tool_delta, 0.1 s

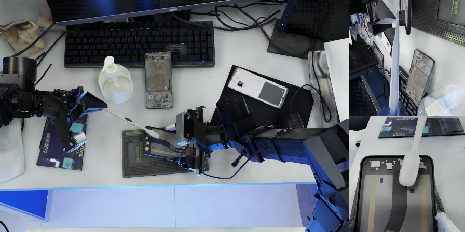R 5 814 273, -89 45 1, 2 1 100, 74. L -157 710 328, 83 53 19, -54 84 0, 7. Camera 866, 1 92 39, 100 -1 0

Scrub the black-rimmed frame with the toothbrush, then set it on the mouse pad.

R500500500500500500459 L533506496496510489493
